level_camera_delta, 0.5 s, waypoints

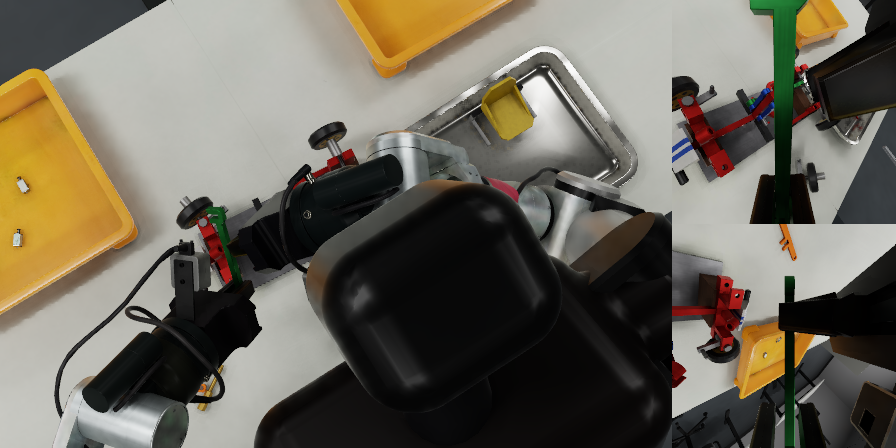R -115 1026 166, -76 64 -13, -43 -64 -63, 16. L -125 1081 110, 43 65 63, 88 -45 -14, 9. Camera 1285, 0 98 18, 100 0 0

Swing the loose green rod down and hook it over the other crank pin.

R481513497500500500499 L500500500500500500491
